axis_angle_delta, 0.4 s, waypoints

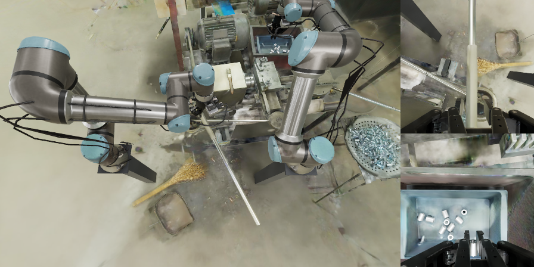R 764 -419 885, 0 0 -100, -2 100 0, 14. L 189 12 976, 0 0 -100, -45 89 0, 40. Camera -237 12 1846, 34 2 -94, 1 -100 -2

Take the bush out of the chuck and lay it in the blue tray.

right position: 0.1 0.3 -6.0; rotation: 0.29 0.81 0.51 0.1; gripper: 0.0
left position: 0.0 0.0 0.0; gripper: 4.0
